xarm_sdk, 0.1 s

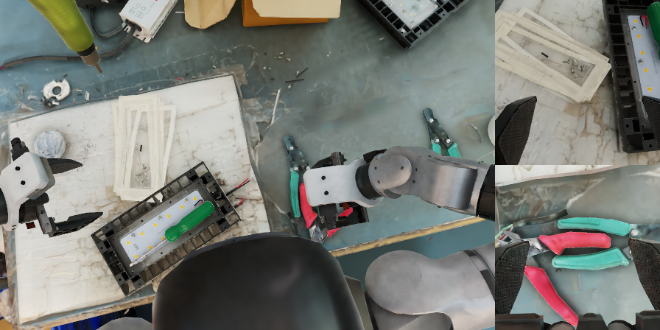R 142 -124 51, 3 52 -85, 100 -8 -1, 72. L 229 214 93, 12 -73 -68, -96 -27 11, 82. Camera 93 0 663, 20 -5 -98, -23 -97 0
right.set_servo_cartesian([142.1, -123.7, 51.2, -179.0, -31.3, 84.8])
right.set_gripper_position(744)
left.set_servo_cartesian([228.9, 213.9, 93.0, 170.5, -46.7, -67.4])
left.set_gripper_position(846)

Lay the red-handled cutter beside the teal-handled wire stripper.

right.set_servo_cartesian([136.9, -127.0, 51.4, -180.0, -30.3, 96.2])
right.set_gripper_position(742)
left.set_servo_cartesian([228.8, 213.9, 93.0, 170.6, -46.7, -67.5])
left.set_gripper_position(850)
